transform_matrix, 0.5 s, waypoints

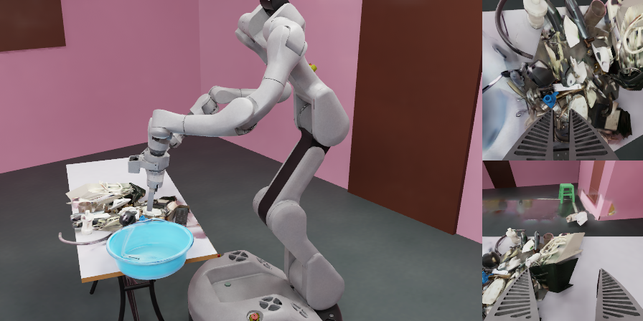R 450 -226 174, 79 0 -62, 0 -100 0, 119. L 490 34 82, 11 -27 -96, -28 -93 23, 26. Base. Camera 765 1805 903, -32 -88 -34, -94 34 0
right matrix: 0.615 0.002 0.788 0.450 0.004 -1.000 0.000 -0.226 0.788 0.003 -0.615 0.174; gripper: 0.119
left matrix: 0.954 -0.280 0.111 0.490 -0.242 -0.932 -0.269 0.034 0.178 0.230 -0.957 0.082; gripper: 0.026
base: 0.000 0.000 0.000

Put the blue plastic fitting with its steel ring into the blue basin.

right matrix: 0.615 0.002 0.788 0.450 -0.001 -1.000 0.003 -0.226 0.788 -0.002 -0.615 0.174
left matrix: 0.966 -0.235 0.106 0.513 -0.205 -0.949 -0.238 0.058 0.156 0.208 -0.966 0.088; gripper: 0.028
base: -0.001 0.000 -0.001
